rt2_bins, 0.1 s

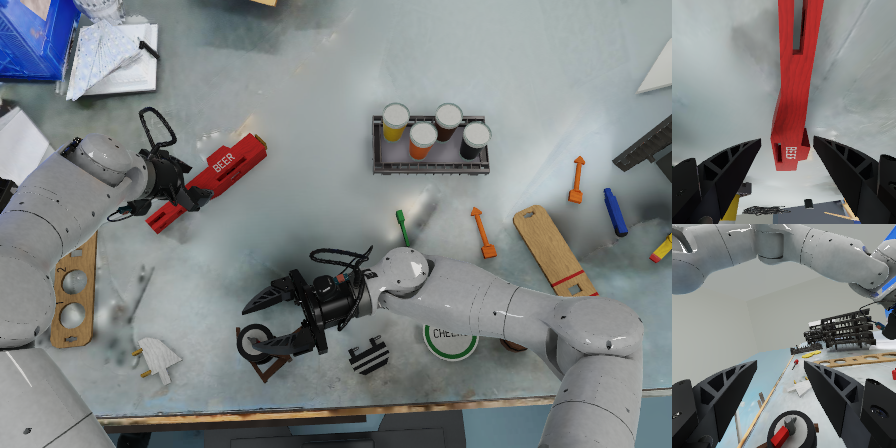R 271 122 148, -28 95 14, 93 31 -22, 59. L 571 249 65, 32 -37 -87, 75 66 0, 74. Camera 120 6 1026, 34 -2 -94, -5 -100 0

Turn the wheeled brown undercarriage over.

0 129 117 114 116 111 143 86 128 128 128 128 128 128 40
